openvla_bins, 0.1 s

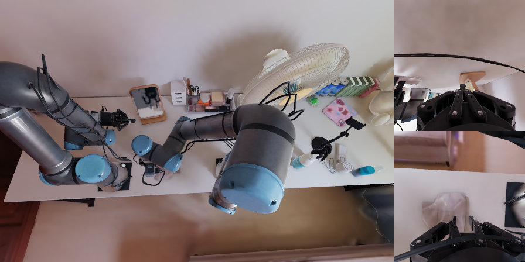R -212 178 934, -3 42 91, -100 7 -6, 40. L -357 -57 991, 80 3 59, -26 -88 40, 0. Camera 950, 2 -42 -91

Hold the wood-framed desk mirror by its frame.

128 128 128 128 128 128 0 128 128 128 128 128 128 0
